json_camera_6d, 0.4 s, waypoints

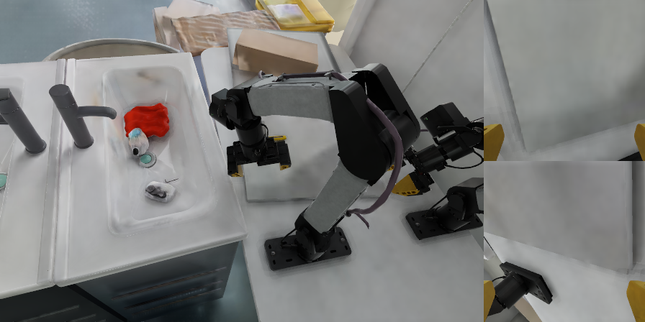R 380 47 755, -73 49 48, 69 56 46, 93. L 47 20 734, 19 54 82, 98 -16 -12, 94. Camera 663, 11 -58 -81
{"right": {"position": [0.380, 0.047, 0.755], "rotation": [0.047, -0.664, 0.746, 0.687, 0.564, 0.458], "gripper": 0.093}, "left": {"position": [0.047, 0.020, 0.734], "rotation": [-0.067, -0.824, 0.562, 0.979, -0.164, -0.123], "gripper": 0.094}}

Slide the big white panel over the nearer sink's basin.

{"right": {"position": [0.387, 0.013, 0.761], "rotation": [-0.089, -0.688, 0.720, 0.613, 0.532, 0.585], "gripper": 0.094}, "left": {"position": [0.043, 0.021, 0.736], "rotation": [-0.075, -0.822, 0.565, 0.987, -0.143, -0.078], "gripper": 0.094}}
